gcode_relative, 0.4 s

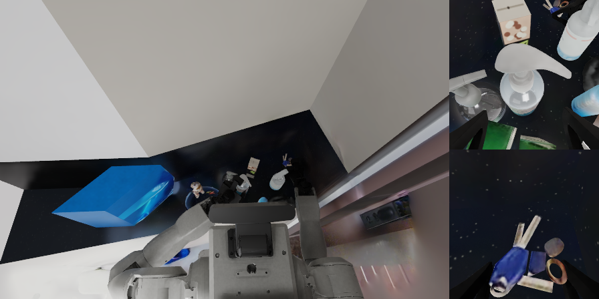R 561 -311 26, 86 16 -49, 18 -98 -1, 61. L 390 -15 175, 56 -50 -66, -65 -76 1, 69. Camera 46 57 1301, 44 -1 -90, -3 -100 0

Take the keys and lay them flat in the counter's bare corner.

T1 G91 G1 X0.0 Y0.0 Z0.0 A0.0 B0.0 C0.0 S21.0
T2 G91 G1 X-0.6 Y-1.1 Z0.2 A-0.1 B0.1 C-0.1 S71.0
